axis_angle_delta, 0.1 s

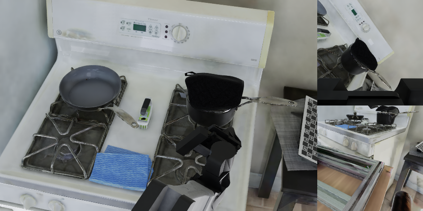R 474 -127 179, 98 17 -8, 17 -60 78, 38. Camera -349 -123 1141, 67 15 -73, 22 -98 0

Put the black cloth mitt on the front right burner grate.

position: 2.3 -1.4 -0.7; rotation: -0.68 -0.53 0.51 15.9; gripper: 3.8
